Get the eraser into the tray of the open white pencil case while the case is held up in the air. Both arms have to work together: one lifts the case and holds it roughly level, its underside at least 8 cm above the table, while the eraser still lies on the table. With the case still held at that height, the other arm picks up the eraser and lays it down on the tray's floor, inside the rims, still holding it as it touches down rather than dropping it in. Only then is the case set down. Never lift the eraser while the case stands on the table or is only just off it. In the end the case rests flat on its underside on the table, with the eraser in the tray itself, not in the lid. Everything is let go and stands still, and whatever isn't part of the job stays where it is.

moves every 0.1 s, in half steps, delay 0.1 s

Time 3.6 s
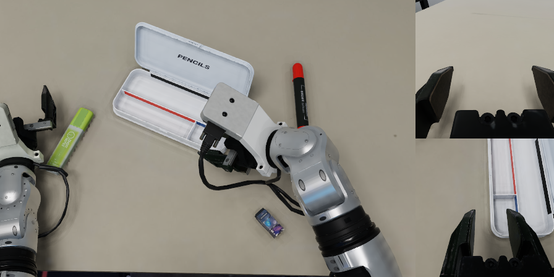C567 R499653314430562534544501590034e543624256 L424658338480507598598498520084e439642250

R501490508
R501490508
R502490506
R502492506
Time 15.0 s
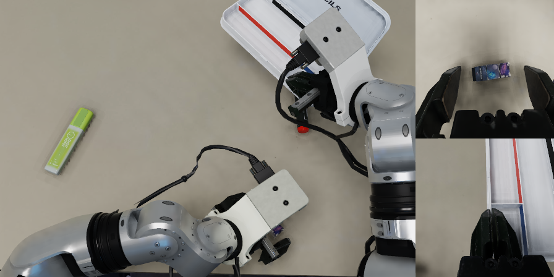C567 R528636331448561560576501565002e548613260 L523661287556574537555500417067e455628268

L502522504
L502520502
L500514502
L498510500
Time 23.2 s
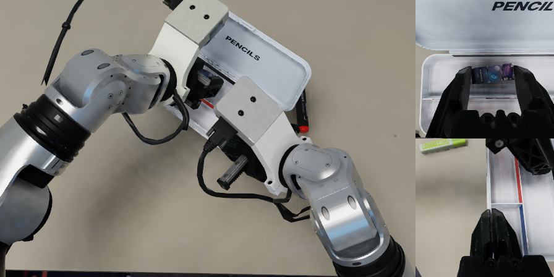C567 R503636308439561551564501576002e547624253 L500636332544573552577499437044e452600279

L498518502
L498514500
L498510500
L496510500
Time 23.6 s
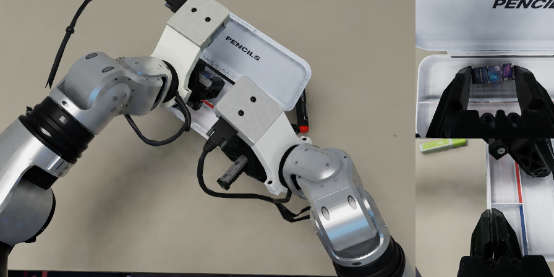C567 R503636308439561551564501576002e547624253 L500637333544573553577499437044e452601279

L496510500
L496508498
L496508498
L498508498
L498506498
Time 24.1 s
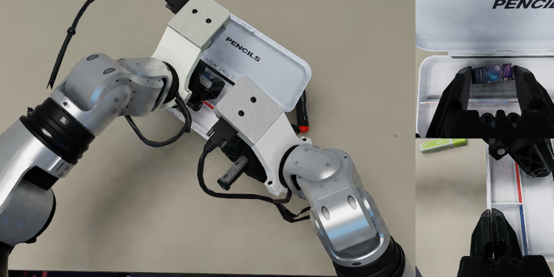C567 R503636308439561550564501576002e547624253 L500637333543573553577500436044e452601279

L498504500
L498504500
hold
hold
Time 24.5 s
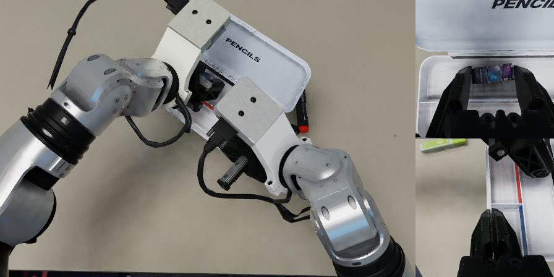C567 R503636308439561550564501576002e547624253 L500638332543573552577500436044e452601279

hold
hold
L500500500498502500514
L500500500498502500513
L500498500500500500511
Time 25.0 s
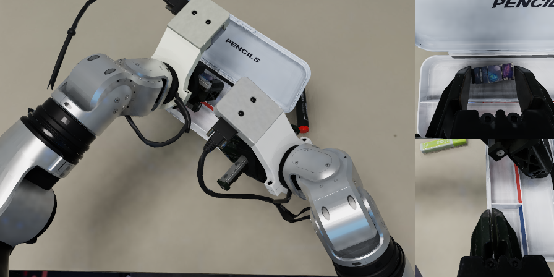C567 R503636308438561550564501577002e547624253 L499639332542575551577500437055e453601279

L506490502
L508488499
L504494500
L502496500
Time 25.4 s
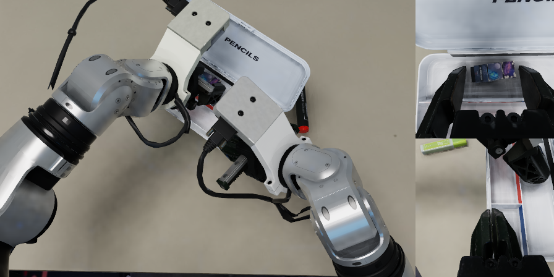C567 R503636308438561551564501577002e547624253 L499638333542574552577501436056e452601279

L498478494
L493460490
L478444470
L468438452
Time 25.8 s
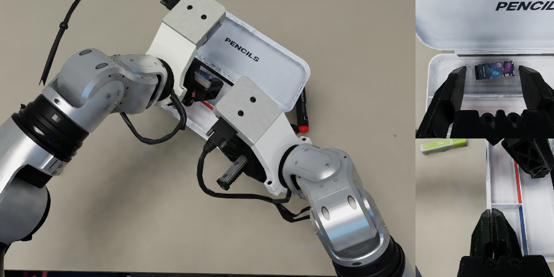C567 R503636308439561550564501577002e547624253 L497633332542574553578501438056e449600279

L461438437
L463446429498506498500
L478464450498506498500
L494480470498506498500
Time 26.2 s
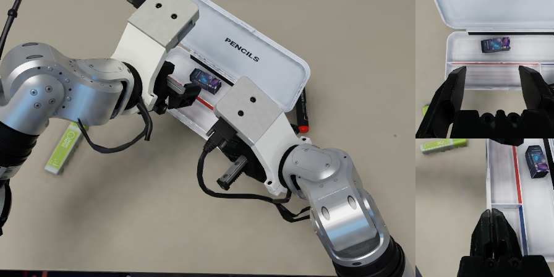C567 R503636308439561550564501577002e547624253 L490623323542573554578501437056e441600278

L503496490
L502500496
hold
hold
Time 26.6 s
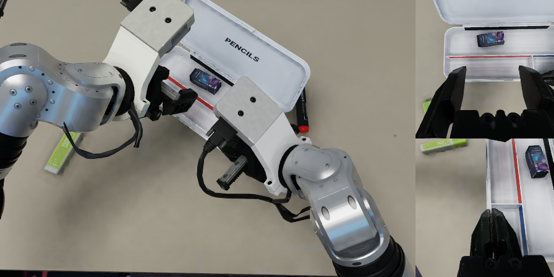C567 R503636308439561550564501577002e547625253 L490623321543574552577501436056e440600278

R500530500502498498499
R500558498
R500582500504498496499
R500582502
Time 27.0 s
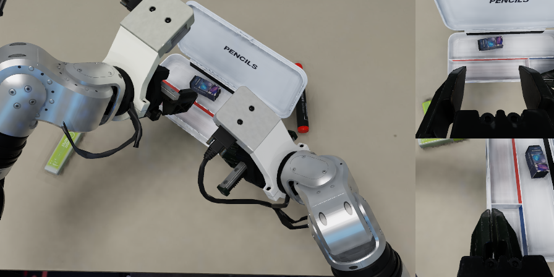C567 R503644307439561550564501577002e547627250 L490623321543574552577501436056e440600278

R496570502
R496546502
R496538502
R498536500
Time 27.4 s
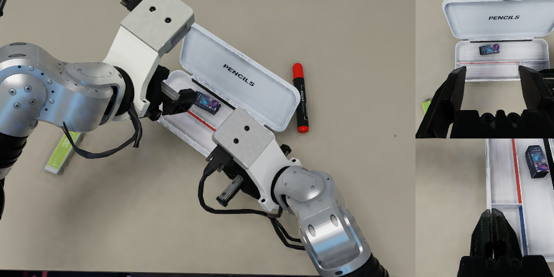C567 R503653308439561551564499577002e546631246 L490623321543574552577500436056e440600278

R498540498
R498534498
R498528498
R498524496
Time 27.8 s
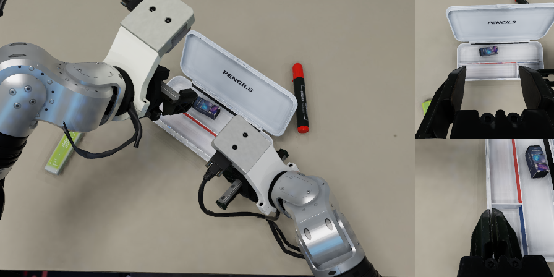C567 R503658308439561551564499577002e545632244 L490623321543574552577500436056e440600278

R498522496
R498520496
R498520496
R498520496
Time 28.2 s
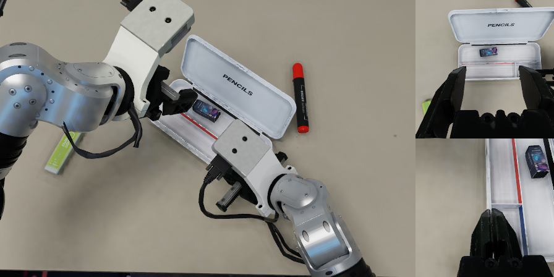C567 R504661308440561551564499577002e545633244 L490623321543574552577500436056e440600278

R496516494
R498512494
R498510494500500498521
R498508494498500498521
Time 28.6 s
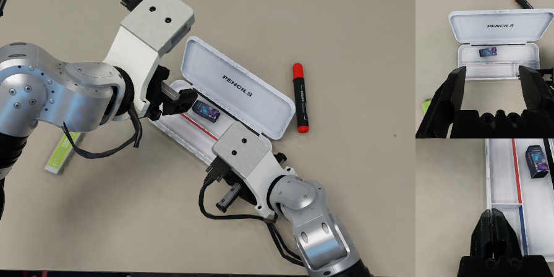C567 R503662309439560552564498577006e545633243 L490623321543574552577500436056e440600278

R497508492498500500515
R497510490
R498508494
R498502498
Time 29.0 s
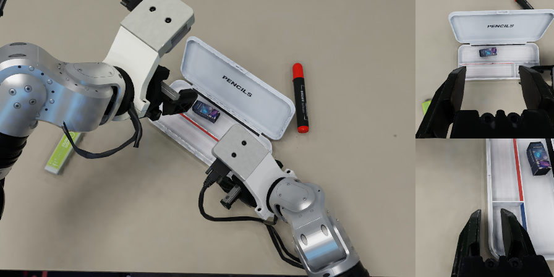C567 R503663308440561552564498577021e545633243 L490623321543574552577500436056e440600278

hold
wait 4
R508474493
R513448487
R532418474
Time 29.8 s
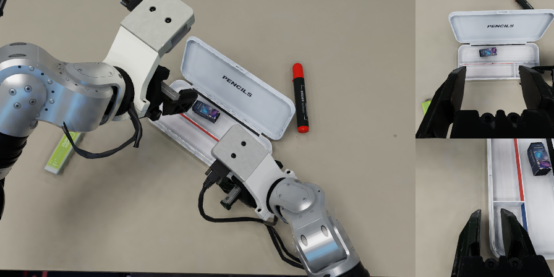C567 R504660307440561552564497577021e547632242 L490623321543574552577500436056e440600278

R545406462
R534432471
R515466485
R502492496
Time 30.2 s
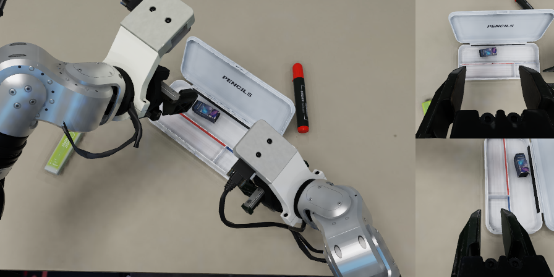C567 R509648303440561552564498577021e551629241 L490623321543574552577500436056e440600278

R504498500
R506498500
R506498500
R504498500
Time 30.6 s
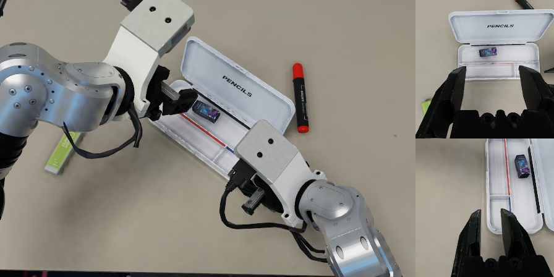C567 R510648302440560552564498577021e551628241 L490623321543574552577500436056e440600278

hold
hold
hold
hold
